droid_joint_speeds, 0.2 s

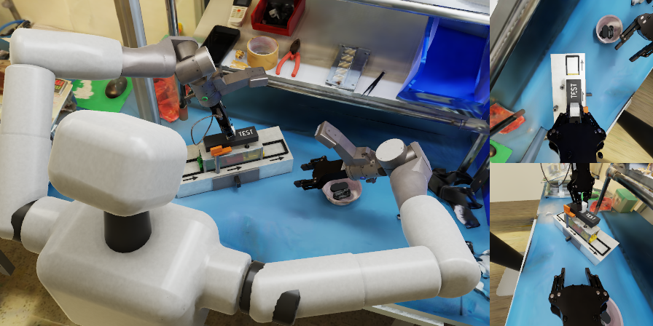R joints 93 65 -113 -82 58 -6 62, 443 -206 131, 6 79 -61, 100 -7 0, 50. L joints -124 12 131 -82 -119 50 -11, 490 8 177, 17 -26 -95, -83 -56 0, 22. Camera -310 -292 1108, 60 19 -78, 31 -95 0

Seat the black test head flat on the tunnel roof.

[0.00, 0.00, 0.00, 0.00, 0.00, 0.00, 0.00, 0.29, 0.05, -0.01, 0.02, -0.01, 0.00, -0.05, 0.04, 0.87]
